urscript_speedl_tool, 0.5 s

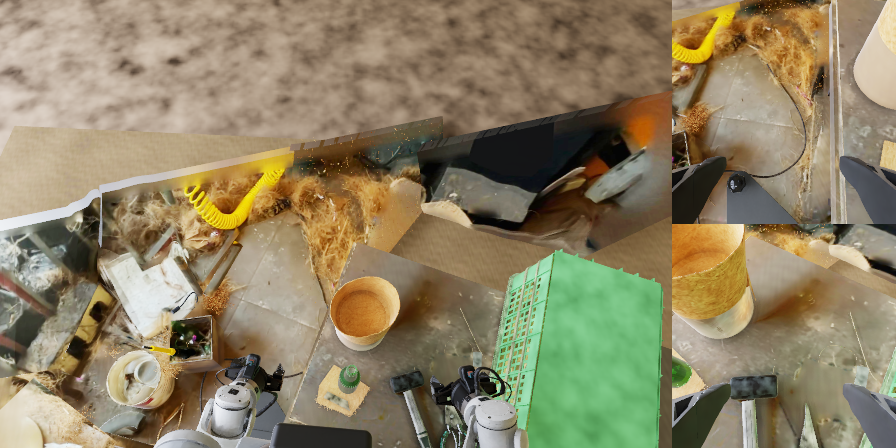R 309 1167 169, -11 83 55, 98 0 19, 82. L -176 1268 220, 17 81 56, 97 -3 -25, 82. Camera 1447, 2 89 46, 100 -2 0

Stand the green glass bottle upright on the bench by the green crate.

speedl(in_tool([-0.008, -0.110, 0.027, 0.22, 0.24, -0.21]), a=5) # right
rq_move(64) # right
speedl(in_tool([0.000, 0.000, 0.000, 0.00, 0.00, 0.00]), a=5) # left
rq_move(0) # left
